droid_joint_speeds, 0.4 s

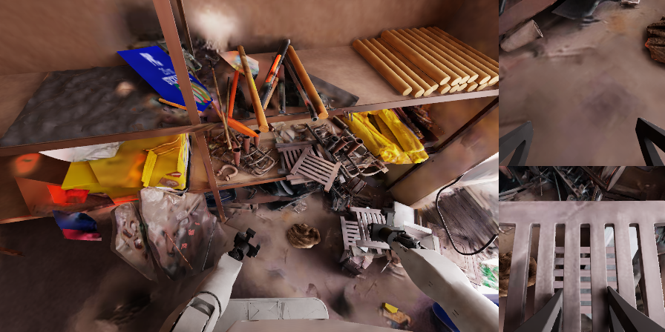R joints 17 -43 11 82 -52 -22 -10, 440 -500 328, 59 -9 -80, -14 -99 1, 36. L joints 8 1 -24 -26 -4 -17 10, 455 41 120, 63 -44 -64, -57 -82 1, 89. Torso joints -555. Base. Camera 159 63 1212, 57 -1 -82, -2 -100 1

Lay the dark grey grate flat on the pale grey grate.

[-0.17, 0.11, 0.13, -0.39, 0.16, 0.18, 0.18, 1.00, 0.00, 0.00, 0.00, 0.00, 0.00, 0.00, 0.00, 0.01, 0.000, 0.000, 0.000, 0.000]
